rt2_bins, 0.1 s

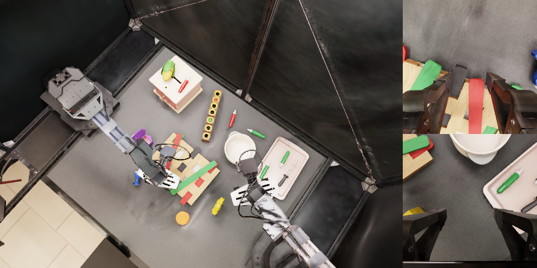R 117 -233 112, 23 20 -95, 80 -60 7, 62. L -52 32 20, -1 -3 -100, -31 95 -3, 45. Camera -63 -174 1107, 22 18 -96, 61 -79 -1

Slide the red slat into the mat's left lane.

0 128 128 128 128 128 128 3 127 125 133 125 128 128 74
